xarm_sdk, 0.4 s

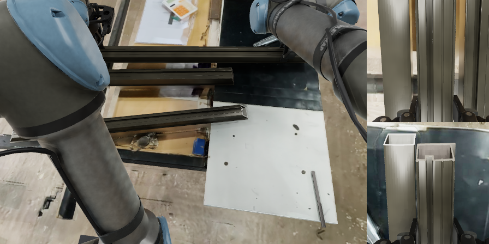R 701 -213 124, 0 1 -100, -100 -8 0, 41. L 653 410 125, 0 0 -100, -100 -8 0, 41. Camera 78 7 806, 44 10 -89, 12 -99 -6
right.set_servo_cartesian([700.8, -213.1, 123.6, 179.9, 0.3, -85.3])
right.set_gripper_position(400)
left.set_servo_cartesian([653.1, 409.6, 125.4, -179.9, -0.2, -85.4])
left.set_gripper_position(398)

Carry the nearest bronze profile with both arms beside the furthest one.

right.set_servo_cartesian([697.9, -214.0, 115.7, 179.9, 0.3, -85.3])
right.set_gripper_position(9)
left.set_servo_cartesian([650.2, 408.8, 118.5, -179.8, -0.1, -85.4])
left.set_gripper_position(9)
